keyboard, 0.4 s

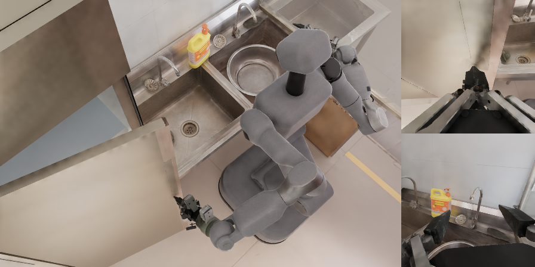R 451 1386 1195, -86 1 50, 49 -23 84, 87. L -107 1410 344, -64 50 58, 74 20 64, 0. Camera 1673, 0 91 41, 100 0 0

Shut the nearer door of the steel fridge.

L> a30 w50 i1 e2 l1
